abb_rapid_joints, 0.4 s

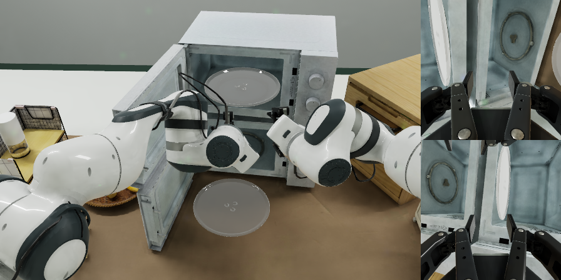R joints 6 -1 16 -111 -142 176 56, 627 -68 337, 90 34 -28, 28 6 96, 50. L joints -64 4 30 -114 72 153 -1, 642 53 285, 86 1 -50, -50 -4 -86, 50. Camera -266 -16 967, 78 11 -61, 11 -99 -4
T_ROB_R: MoveAbsJ [5.6,-1.2,16.3,-111.0,-142.0,176.1,55.9], vmax, fine, tool0;
T_ROB_R: g_MoveTo 50.3;
T_ROB_L: MoveAbsJ [-63.6,3.6,29.7,-113.6,71.7,152.7,-0.9], vmax, fine, tool0;
T_ROB_L: g_MoveTo 50.5;

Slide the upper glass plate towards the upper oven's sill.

T_ROB_R: MoveAbsJ [4.7,4.1,14.1,-99.9,-131.3,181.8,44.1], vmax, fine, tool0;
T_ROB_R: g_MoveTo 50.8;
T_ROB_L: MoveAbsJ [-59.7,13.3,29.5,-99.6,55.7,154.6,15.8], vmax, fine, tool0;
T_ROB_L: g_MoveTo 51.0;
